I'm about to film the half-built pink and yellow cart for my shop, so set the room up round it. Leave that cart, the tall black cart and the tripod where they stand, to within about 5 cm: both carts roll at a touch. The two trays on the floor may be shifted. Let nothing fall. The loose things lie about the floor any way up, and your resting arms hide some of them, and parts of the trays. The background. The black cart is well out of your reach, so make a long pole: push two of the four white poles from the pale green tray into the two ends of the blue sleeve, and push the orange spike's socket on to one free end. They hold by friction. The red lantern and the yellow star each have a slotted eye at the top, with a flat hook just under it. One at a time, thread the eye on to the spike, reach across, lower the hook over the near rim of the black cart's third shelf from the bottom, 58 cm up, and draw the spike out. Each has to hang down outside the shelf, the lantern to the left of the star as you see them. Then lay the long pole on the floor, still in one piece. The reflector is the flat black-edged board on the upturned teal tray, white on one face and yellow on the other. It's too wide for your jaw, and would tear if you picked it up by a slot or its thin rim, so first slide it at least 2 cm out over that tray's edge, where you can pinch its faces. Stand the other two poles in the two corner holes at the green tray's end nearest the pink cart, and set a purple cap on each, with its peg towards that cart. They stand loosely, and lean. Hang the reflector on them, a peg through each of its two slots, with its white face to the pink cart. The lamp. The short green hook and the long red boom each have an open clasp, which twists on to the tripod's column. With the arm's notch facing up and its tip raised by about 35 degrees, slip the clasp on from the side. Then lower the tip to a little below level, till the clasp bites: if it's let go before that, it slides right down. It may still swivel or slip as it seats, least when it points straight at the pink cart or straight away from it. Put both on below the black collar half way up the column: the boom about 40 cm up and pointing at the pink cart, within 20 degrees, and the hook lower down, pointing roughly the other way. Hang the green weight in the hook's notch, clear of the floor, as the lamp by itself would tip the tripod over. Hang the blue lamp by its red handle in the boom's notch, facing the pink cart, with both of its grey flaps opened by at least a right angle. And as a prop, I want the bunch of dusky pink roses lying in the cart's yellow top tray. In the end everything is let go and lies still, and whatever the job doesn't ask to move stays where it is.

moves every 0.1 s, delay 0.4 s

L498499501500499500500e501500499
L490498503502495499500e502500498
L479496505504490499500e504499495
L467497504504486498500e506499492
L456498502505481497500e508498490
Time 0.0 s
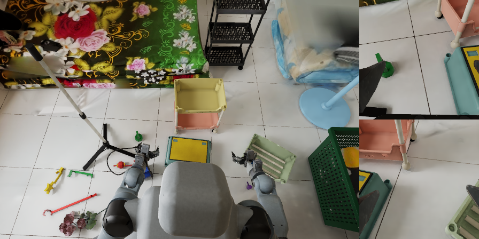C563 R600826364484556581598500520102e612759216 L461823374515558580598503480102e426770225

L443498497506476497500e509498489
L434502488505472497500e511497487
L426506477503468496500e512497486
L421511464502465495500e513496486
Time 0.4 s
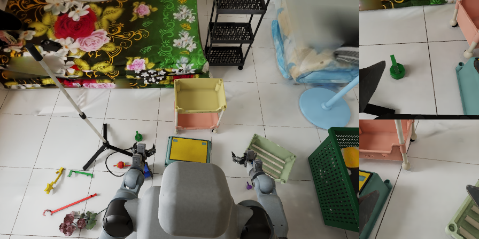C563 R600826364484556581598500520102e612759216 L449821376501552585600501498102e428770223

L418516449501462495500e514495485
L420522433500460495500e514494485
L428527419498460495500e514494485
L439531406496460494500e514493485
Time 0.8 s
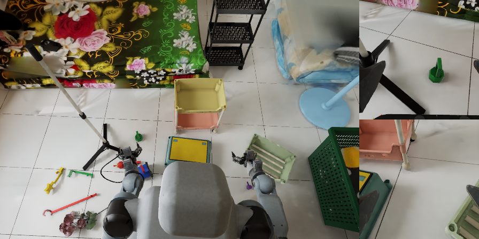C563 R600826364484556581598500520102e612759216 L421822367466548581590494542102e432768218

L452533398494460494500e514493486
L467532395493462493500e514494487
L482530398493464493500e513493488
L493526404493468494500e511494489
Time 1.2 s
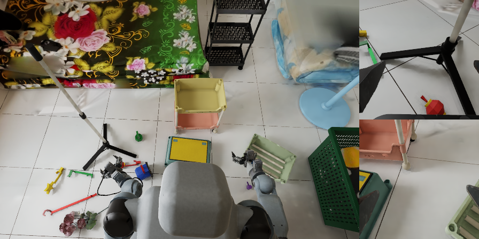C563 R600826364484556581598500520102e612759216 L392832334431553549551488585102e438766213

L503522417494472494500e509494491
L508517430495477495500e508495492
L509511450496484497500e506496494
L506507469497490498500e504498497
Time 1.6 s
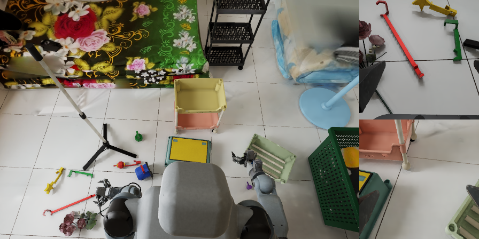C563 R600826364484556581598500520102e612759216 L385844293422563504501494600102e443764208

L502503488499496499500e501499499
L500501497
L500500498
hold
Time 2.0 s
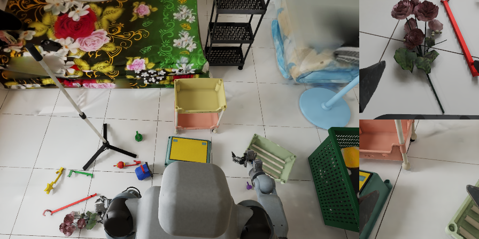C563 R600826364484556581598500520102e612759216 L389849272428567482476501597102e445762206

hold
hold
hold
L491513498500499497469
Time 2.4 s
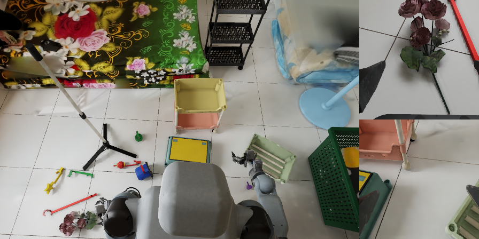C563 R600826364484556581598500520102e612759216 L389849271428567481475501597102e445762205

L482525497501497495469
L475525496501497497476
L476526496501497496493
L477528494501497495500e479502509
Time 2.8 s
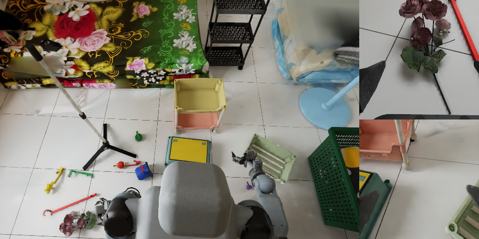C563 R600826364484556581598500520102e612759216 L388852271431570481474501597086e444762206

L476525495501497496500e477501509
L477524495500498497500
L480524496501498497500
L482520495501497497500
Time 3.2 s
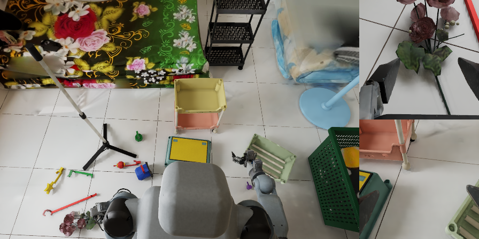C563 R600826364484556581598500520102e612759216 L381862270436574480471501596071e440764208

L485516495500498498500e486501508
L490509498e485499506
L492508499
L495510499
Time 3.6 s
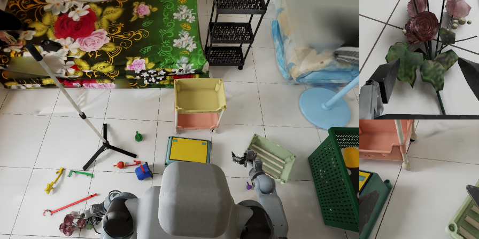C563 R600826364484556581598500520102e612759216 L374872268441578479467501595071e435764212

L494509498
L495507498500499499500
L495506499
L493505500e493500504
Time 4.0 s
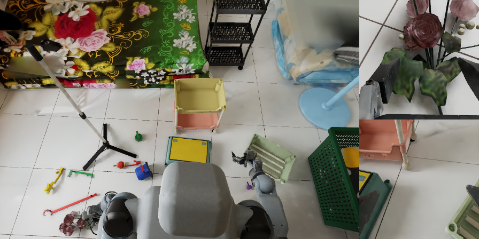C563 R600826364484556581598500520102e612759216 L370875267441578479467501594071e431765213

L494506499e492499503
L495505499
L499503499500501500460
L500501500500501500460
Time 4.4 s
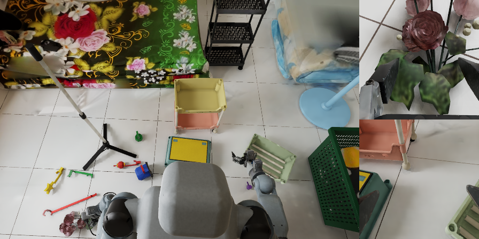C563 R600826364484556581598500520102e612759216 L368878267442579478466501594071e431765215

L500500500500500500460
L500501500499500500460
L500501500499500500467
L501500500500500500467
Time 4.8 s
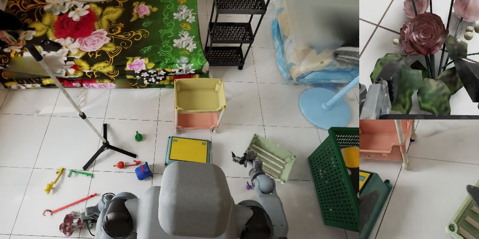C563 R600826364484556581598500520102e612759216 L367879266442579479466501594038e429765215

L501500500500500500467
hold
hold
hold
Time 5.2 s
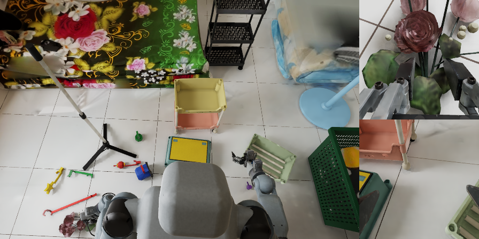C563 R600826364484556581598500520102e612759216 L367879266442579478466501594034e429764215

hold
L500481501
L500461501
L500453515501506502490
L503456526501510504490
L509469533501512504490
L512479535501513504490
L511486530501511503490
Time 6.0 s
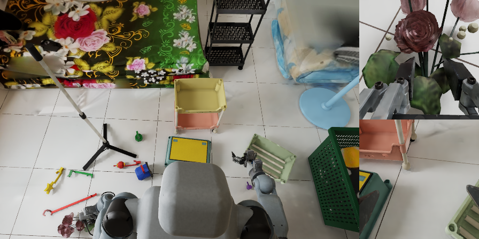C563 R600826364484556581598500520102e612759216 L367868267441578479468501595034e427761212

L511487529500511503490e501503502
L511485531500512504490e502503502
L512487529501511503490
L515486528500511502490
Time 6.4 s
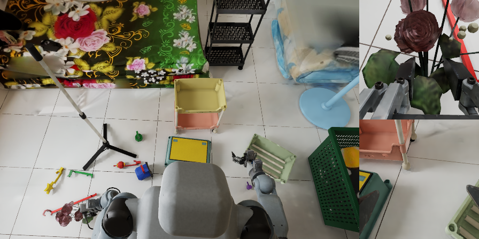C563 R600826364484556581598500520102e612759216 L370857280433574491486499599034e424758210

L516483529500512503490
L516484527500511503490e505503500
L517485525500510502490e508504499
L520484526500511502490
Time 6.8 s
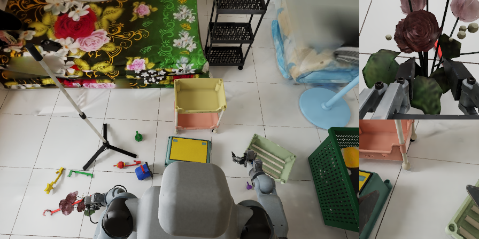C563 R600826364484556581598500520102e612759216 L374851291429570502501499600034e424759211

L518484525500510502490
L519484524500510502490
L520481526500512502490e507503499
L519483524500511502490e511504497
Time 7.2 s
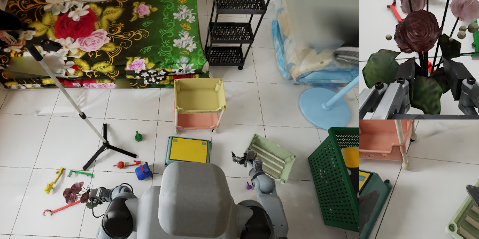C563 R600826364484556581598500520102e612759216 L381845301427568512517500599034e424759212

L519484522500509502490
L520482524500511502490
L521483523500510501490
L523480526500512502490e506504500
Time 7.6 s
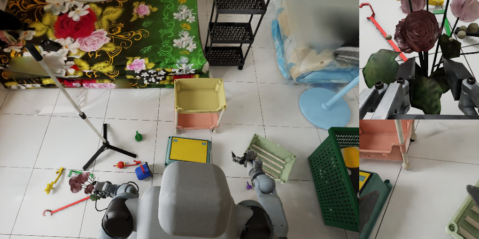C563 R600826364484556581598500520102e612759216 L387838310428565522531502595033e424760212

L528477530499514503490e508505501
L532475532500515502490
L532473533500515502490
L532473532499515503490e501506507
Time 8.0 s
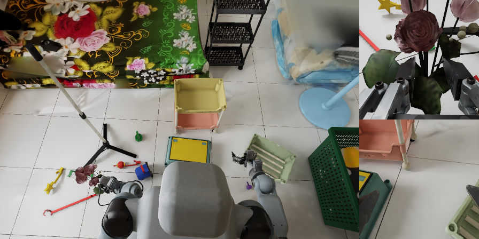C563 R600826364484556581598500520102e612759216 L395831320430563533546505589033e424760213

L532473533500515503490e506508506
L533474532500515502490
L532473531499515502490
L530475529500514502490e502508511
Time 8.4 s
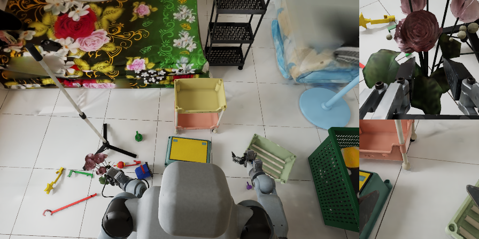C563 R600826364484556581598500520102e612759216 L407821332436561546563509577033e424762216

L527477526500512502490e506509509
L522483519500509501490
L522481521500509501490
L524481523500511502490
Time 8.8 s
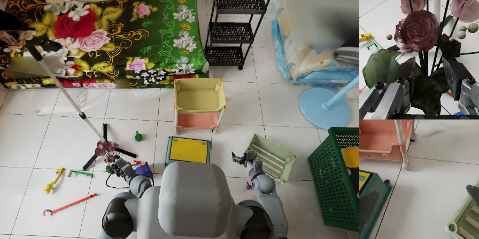C563 R600826364484556581598500520102e612759216 L417812343443560556576512564033e424765219

L522481522500510501490
L522483521500510501490
L524481522500511501490
L523483520500510501490
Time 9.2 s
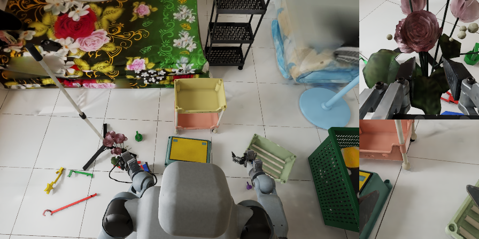C563 R600826364484556581598500520102e612759216 L427805352451560563585515551033e423768225

L523482521500510502490
L525483523500511502490e483504534
L523483521500510501490e479501535
L522482522500510502490
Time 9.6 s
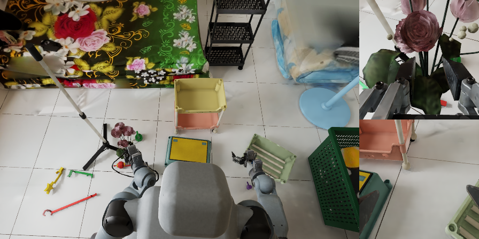C563 R600826364484556581598500520102e612759216 L434800359458560568590517540033e421770232

L525482523500511502490
L523483521500510501490e476494542
L522483521500510502490e471488549
L525482523501511502490
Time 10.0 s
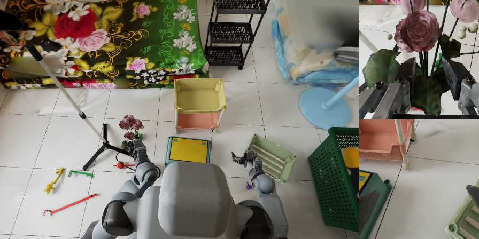C563 R600826364484556581598500520102e612759216 L443794367466560573594520527033e415771244

L522484522501509502490
L522486521500509502490e480483548
L524485523500511502490e479477552
L521484522500510503490
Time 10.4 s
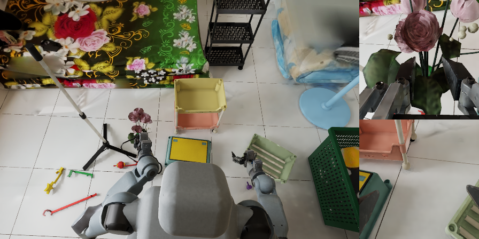C563 R600826364484556581598500520102e612759216 L453788376477560576597522513033e407768260

L522486522500509502490
L525487524500510502490
L521488522500509502490e489474541
L521487522500510502490e490471539
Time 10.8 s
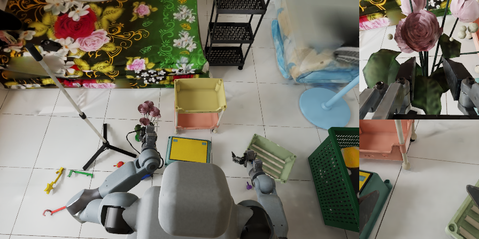C563 R600826364484556581598500520102e612759216 L462783384486561578597524499033e400762278

L525487523500511502490
L522488522500509502490
L522490522500509502490e498472534
L522491522500509502490e498469533
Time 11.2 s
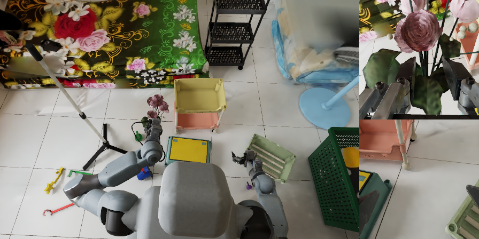C563 R600826364484556581598500520102e612759216 L472779392496562579596525485032e398754293

L519490521500508502490
L511494513500505501490
L510496511500504501490
L512497510500504501490e500479517
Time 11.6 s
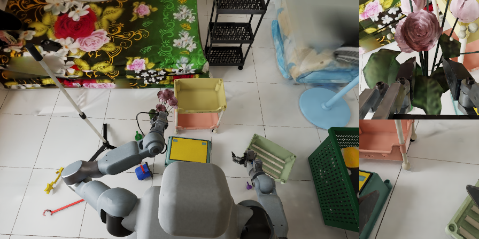C563 R600826364484556581598500520102e612759216 L482775401506562578592527472032e397745305

L511495511500504501490e499477517
L507496509500504501490
L505498508
L504499507500502501490
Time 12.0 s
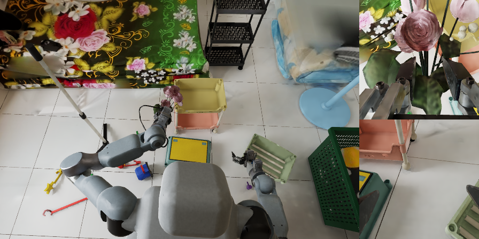C563 R600826364484556581598500520102e612759216 L488773405511562577590527465032e397738311

L506498506e499479511
L505497506500502500490e497474513
L503496507
L501499505500501501490
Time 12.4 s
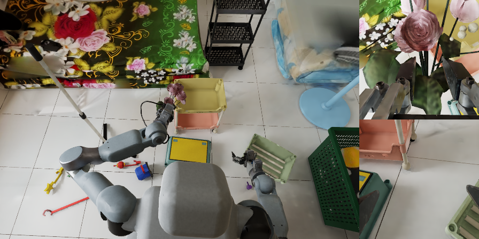C563 R600826364484556581598500520102e612759216 L491772408514563576588528461032e397732316

L501500502e499488504
Le498489503
hold
hold
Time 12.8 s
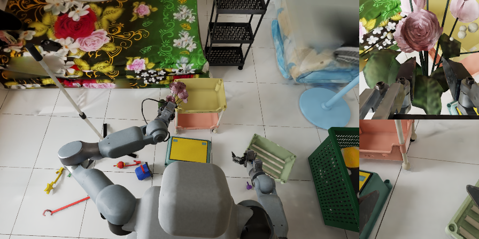C563 R600826364484556581598500520102e612759216 L493771410515563576587528459032e397727320

hold
L511497510500505500490
L523495519499509501490
L522493522500508501490
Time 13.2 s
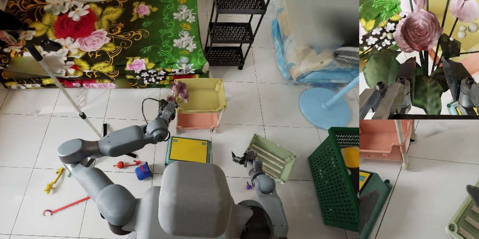C563 R600826364484556581598500520102e612759216 L493771410515563576587528459032e398725321

L523493522500508501490e512476520
L525495523499509501490e513470522
L523493523500508502490
L521494523501508502490
L525496523500509501490
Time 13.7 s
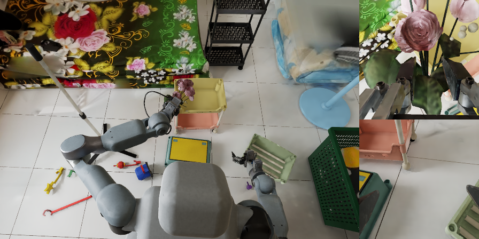C563 R600826364484556581598500520102e612759216 L503770417525564572580528448032e401721326

L522496522499508501490e517473517
L522495523500508501490e519467518
L523493525500509502490
L521495523500508502490
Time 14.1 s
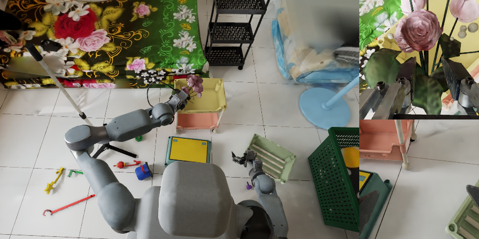C563 R600826364484556581598500520102e612759216 L514768425534565568572529437032e407713333

L521494524500507501490
L524496524500508501490e528475515
L522495523500508501490e528472514
L519495525500508502490
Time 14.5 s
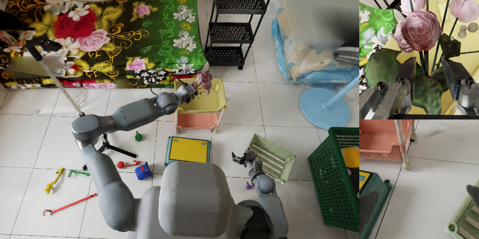C563 R600826364484556581598500520102e612759216 L525766434542566562563529428031e416703340

L521496527500508502490
L521497524500507501490
L513512518500505501490
L506528514500504501490e520507506
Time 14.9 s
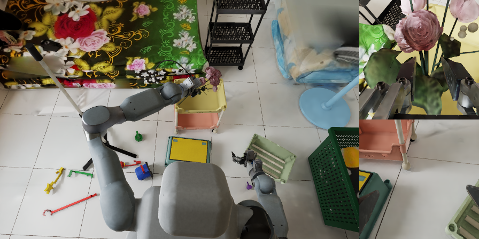C563 R600826364484556581598500520102e612759216 L535764441549567555553528420031e426697345

L502530508e515508504
L498532502
L497531500
L497534497
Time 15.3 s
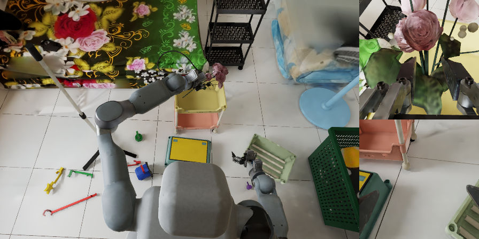C563 R600826364484556581598500520102e612759216 L543770448554568550544528415031e436697349

L498521498
L499516499
L499514500
L498517499
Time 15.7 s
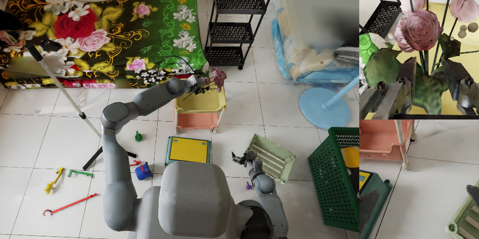C563 R600826364484556581598500520102e612759216 L542780448553568550544528415031e439701349

L499514499
L499511500
L500509499e499511499
L499509500e499511499
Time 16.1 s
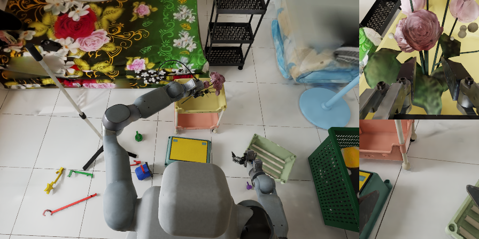C563 R600826364484556581598500520102e612759216 L541786448553568550544528415031e439704349

L501507499
L499507500
L500505500
L500502501
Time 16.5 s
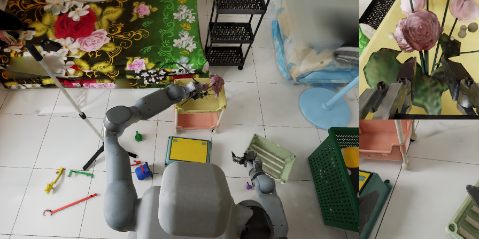C563 R600826364484556581598500520102e612759216 L541790448553569550543529415031e439707349

hold
hold
hold
L501503500500501501490
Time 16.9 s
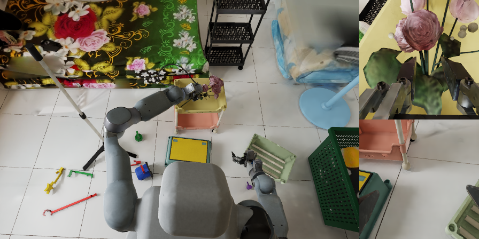C563 R600826364484556581598500520102e612759216 L541792448553568550544528415031e440709349

L501506500499501502490
L501507500
L499508500499500502490
L499509500498500502490
L500508499498500502490
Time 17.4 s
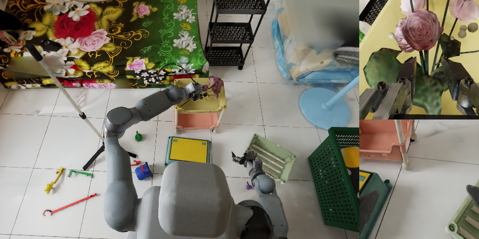C563 R600826364484556581598500520102e612759216 L541792448553569549543529414031e440709349

L499508500498499502490
L499509499498500503490
L500508499
L500508499499500502490e504506500
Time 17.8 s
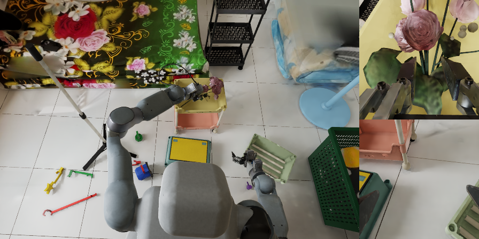C563 R600826364484556581598500520102e612759216 L541795448551571548542528414031e443710350

L498509500498500502490
L501507499498500501490
L501506501499499502490
L500507500499500503490
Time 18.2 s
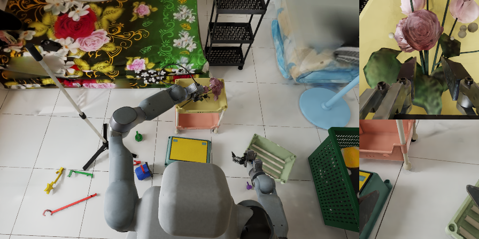C563 R600826364484556581598500520102e612759216 L541798448549573547541528413031e445710350

L500507500
L499505500
L498503500
L499502499
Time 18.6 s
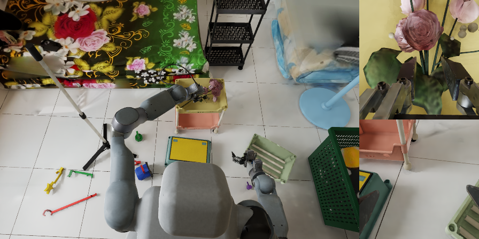C563 R600826364484556581598500520102e612759216 L542800448547576546541527413031e447711350

L499502499
L499502499
L499502499
L500502499
